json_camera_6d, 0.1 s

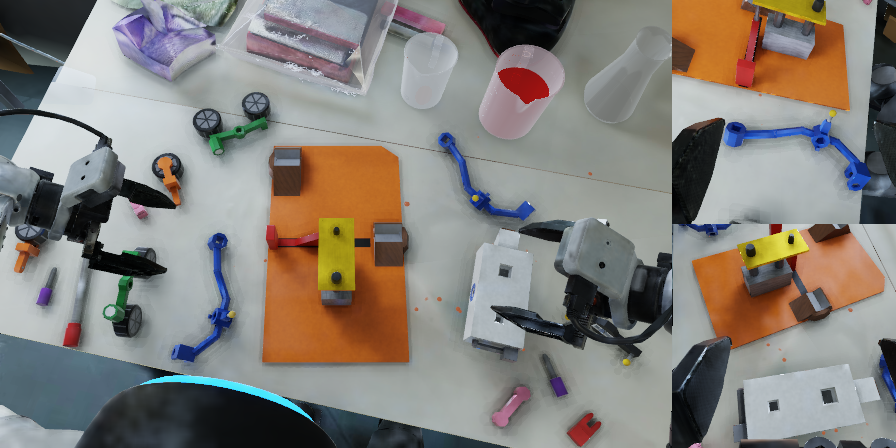R 185 47 513, -71 -12 69, 41 -87 28, 82. L -202 12 578, 82 27 50, 8 81 -58, 82. Camera 682, 0 -37 -93
{"right": {"position": [0.185, 0.047, 0.513], "rotation": [-0.571, -0.481, -0.665, 0.412, -0.869, 0.275], "gripper": 0.082}, "left": {"position": [-0.202, 0.012, 0.578], "rotation": [0.562, -0.515, -0.647, 0.079, 0.812, -0.578], "gripper": 0.082}}

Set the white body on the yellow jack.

{"right": {"position": [0.185, 0.049, 0.516], "rotation": [-0.628, -0.430, -0.649, 0.378, -0.897, 0.230], "gripper": 0.082}, "left": {"position": [-0.202, 0.012, 0.578], "rotation": [0.562, -0.515, -0.647, 0.079, 0.812, -0.578], "gripper": 0.082}}
